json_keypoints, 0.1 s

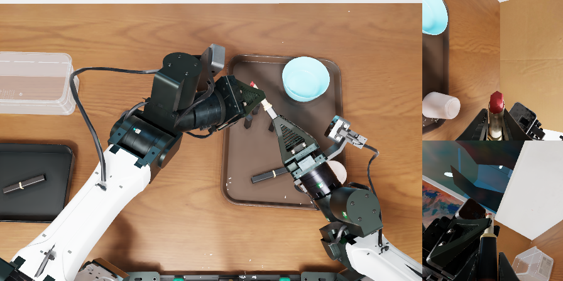R 280 -79 285, 76 58 29, 45 -15 -88, 14. L 322 -40 304, 38 -84 -38, -3 -42 91, 9. Camera 26 42 908, 34 0 -94, 0 -100 0
{"right": {"points": [188.8, -147.8, 250.3, 272.7, -76.0, 300.2, 288.0, -81.1, 270.4]}, "left": {"points": [276.8, 61.0, 349.7, 321.8, -46.5, 317.6, 322.8, -34.2, 291.1]}}

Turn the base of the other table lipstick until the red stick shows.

{"right": {"points": [189.9, -147.6, 250.9, 277.2, -77.5, 295.2, 285.7, -79.6, 277.2]}, "left": {"points": [276.8, 61.1, 349.6, 321.5, -50.8, 327.0, 323.2, -29.7, 281.5]}}
